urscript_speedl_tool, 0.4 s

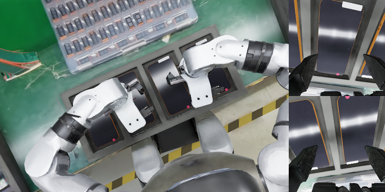R 75 677 78, -6 99 -10, -96 -8 -28, 82. L -87 685 13, 7 100 -6, -85 3 -53, 82. Camera 741, -6 100 4, 100 6 0

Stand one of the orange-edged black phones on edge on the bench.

speedl(in_tool([0.006, 0.014, 0.012, 0.15, -0.07, -0.22]), a=5) # right
rq_move(0) # right
speedl(in_tool([0.006, -0.011, 0.009, -0.13, -0.09, 0.21]), a=5) # left
rq_move(0) # left
